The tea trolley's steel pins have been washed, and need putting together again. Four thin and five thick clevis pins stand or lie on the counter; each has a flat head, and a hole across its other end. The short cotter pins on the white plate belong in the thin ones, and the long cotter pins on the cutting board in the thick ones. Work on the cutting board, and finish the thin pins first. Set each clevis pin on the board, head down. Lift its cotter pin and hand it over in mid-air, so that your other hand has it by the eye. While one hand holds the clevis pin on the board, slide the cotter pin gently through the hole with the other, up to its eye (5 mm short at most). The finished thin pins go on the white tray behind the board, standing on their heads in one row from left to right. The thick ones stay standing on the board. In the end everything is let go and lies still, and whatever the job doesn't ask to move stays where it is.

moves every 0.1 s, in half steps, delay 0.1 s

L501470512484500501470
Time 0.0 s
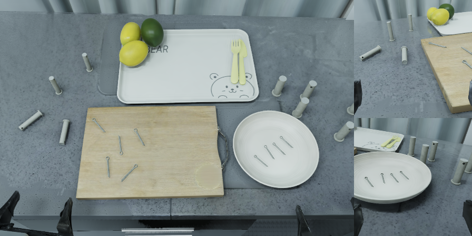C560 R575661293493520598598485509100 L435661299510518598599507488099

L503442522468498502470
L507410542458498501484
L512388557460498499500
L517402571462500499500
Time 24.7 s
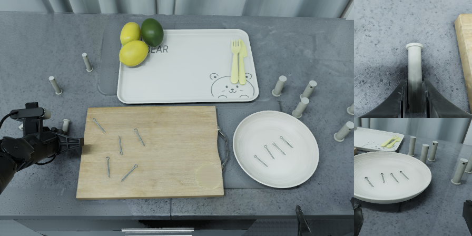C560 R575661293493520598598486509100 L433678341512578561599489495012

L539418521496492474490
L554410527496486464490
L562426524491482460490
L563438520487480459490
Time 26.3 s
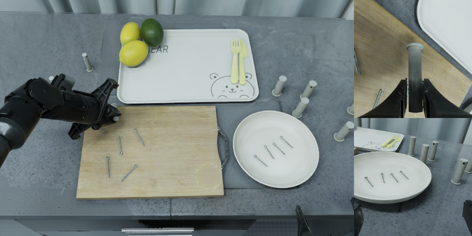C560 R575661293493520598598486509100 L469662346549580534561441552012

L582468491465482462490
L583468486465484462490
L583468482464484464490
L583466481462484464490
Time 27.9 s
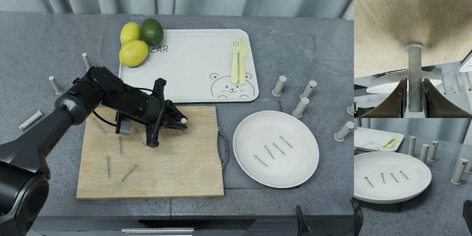C560 R575661293493520598598486509100 L507664340576564498511489599012

L534472470483502483490
L526478472487504485490
L522484472489504487490
L520484473489506487490
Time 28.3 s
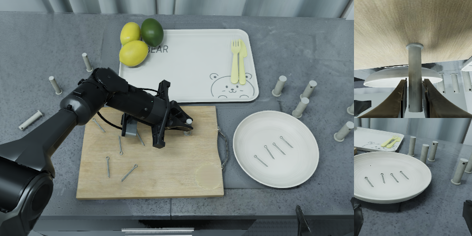C560 R575661293493520598598486509100 L510664340578562497509494599012

L518490475491506489490
L516494475491506491490
L514496475491506491490
L512496473491506491490
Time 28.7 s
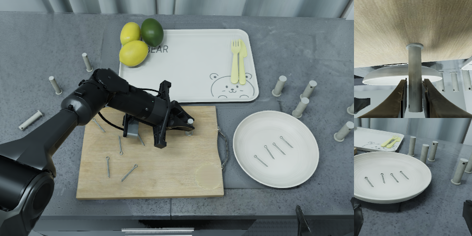C560 R575661293493520598598486509100 L511664340580560496508495600012

L512494473491506493490
L512494473491506493490
L510494475491506493490
L510494475491506493490
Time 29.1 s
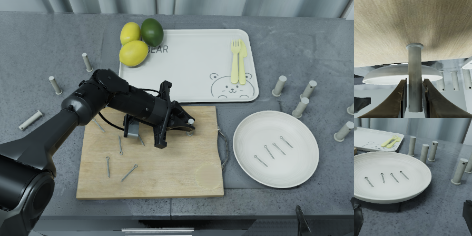C560 R575661293493520598598486509100 L511664340580560496509495599012

L510496475494506494490
L509496477494506494490
L509496477494506494490
L507496482494504496490
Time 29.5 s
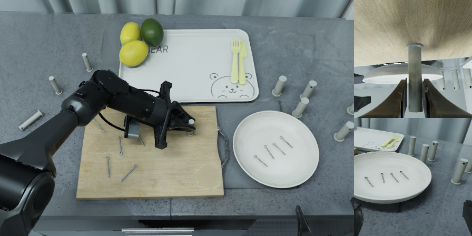C560 R575661293493520598598486509100 L512664339581559496509495599012

L505496488494502498490
L503496490494502498490
L502496496494502498490
L500498500496500500490
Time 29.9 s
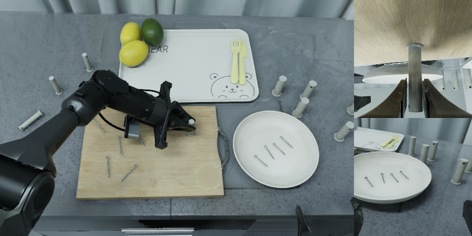C560 R575661293493520598598486509100 L512664340581559496509495600012

hold
hold
hold
hold
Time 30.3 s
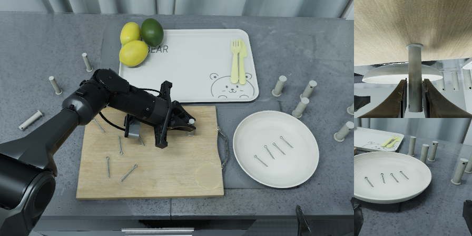C560 R575661293493520598598486509100 L512664340580559495509496600012

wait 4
L500498498498500498520
L500496498498500498520
L500496498498502498515
L504476496500502494500
L506468496501500492500
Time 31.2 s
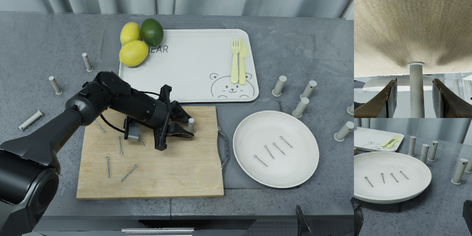C560 R575661293493520598598486509100 L511668340578562494509498600031

L508470495501502492500
L506472496502502494500
R500484504490502503470 L482464499
R501466510480502503470 L458456503
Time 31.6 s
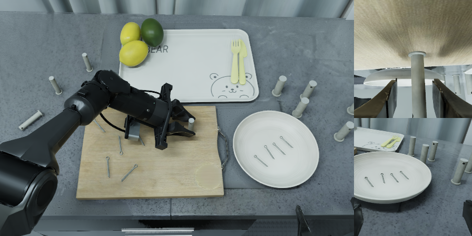C560 R575662293494520598598486510094 L511665339580560494510498600031

R499448518474502506482 L444452508508500499500
R498426524478504505500 L439456510516502503500
R494426530478502507500 L448466507528508504500
R492430535476502508500 L456476503538514505500
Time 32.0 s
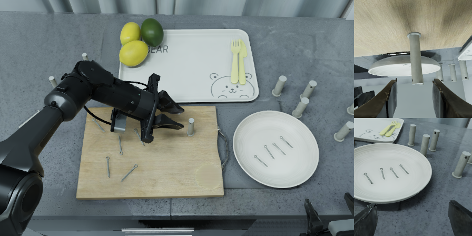C560 R575658296495536593599488510070 L504657340581559496510493599031

R491434541476502508500 L462484501545516507500
R489436545476502508500 L464492498547518509500
R487442549477502510500 L466496500547518509500
R485446553477502510500 L464498504549516509500
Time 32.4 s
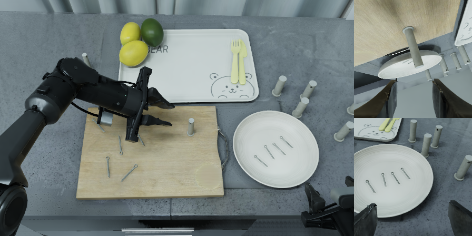C560 R574651301494550586599493511070 L499651339580561501521470593031

R484454555476500506500 L464500506547516511500
R486462557478498501500 L464502506547516513500
R483474547482494495500 L466504506547516513500
R483484539483488491500 L466504504547516513500
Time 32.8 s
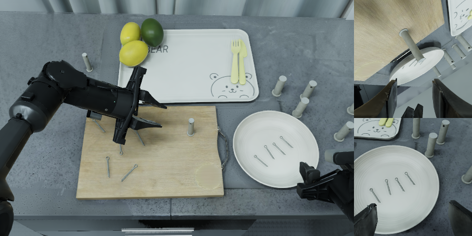C560 R571648310493563577599497511070 L494649337578562507533450580031

R480488529483486489500 L466506506547516515500
R482490525483484487500 L464506506547516517500
R481492521483484487500 L464508506547516517500
R481492519483484487500 L464508506547518517500
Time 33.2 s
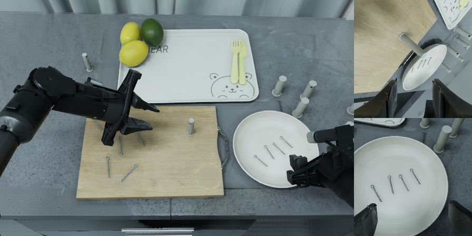C560 R568652315492574567598493519070 L490646334576563514544434561031

R481492517483482487460 L464510508547518519500
R481494515483482489460 L464512508547518519500
R481494513483482489464 L464514508547516521500
R481494511481482489483 L464514508545516521500
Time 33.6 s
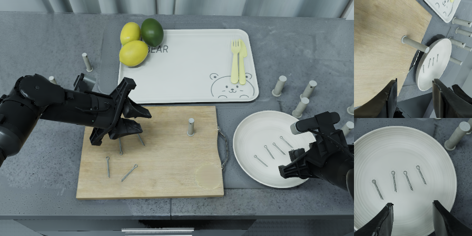C560 R565655319492583555595489530027 L485645331574564520556425534031

R481496509481482489493 L464514508546516523500
R480498505481482489500 L465514510546518523500
R480498503481482489500 L465516510546518523500
R482498501481482491500 L465518510544518525500
